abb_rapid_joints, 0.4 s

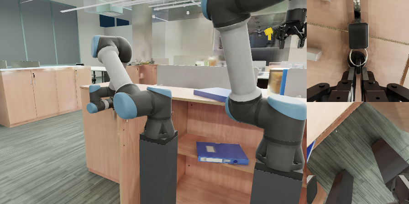R joints -205 -115 98 -72 -89 17, 325 -246 717, -2 3 -100, -67 -75 -1, 85. L joints -116 -37 87 -49 -207 78, 388 843 331, 100 1 0, 0 21 98, 6. Camera -803 -215 678, 83 51 -22, 53 -85 0
T_ROB_R: MoveAbsJ [-204.8,-114.5,98.4,-72.3,-88.8,17.1], vmax, fine, tool0;
T_ROB_R: g_MoveTo 84.9;
T_ROB_L: MoveAbsJ [-116.4,-37.4,86.5,-48.9,-206.5,78.5], vmax, fine, tool0;
T_ROB_L: g_MoveTo 5.7;

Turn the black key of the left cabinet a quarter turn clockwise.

T_ROB_L: MoveAbsJ [-116.5,-37.2,86.7,-49.1,-206.7,91.3], vmax, fine, tool0;
T_ROB_L: g_MoveTo 0.0;
